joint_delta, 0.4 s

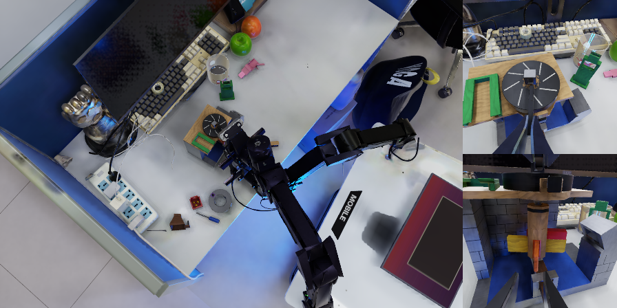R joints 52 149 86 68 69 -5, 462 22 63, 95 -30 -1, -30 -95 2, 24. L joints -38 109 78 1 -17 -9, 471 13 168, 82 -27 -51, -31 -95 2, 5. Camera 269 337 1332, 14 -23 -96, -86 -50 0

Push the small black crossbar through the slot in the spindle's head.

R500500499502508503501 L500500500500500500495
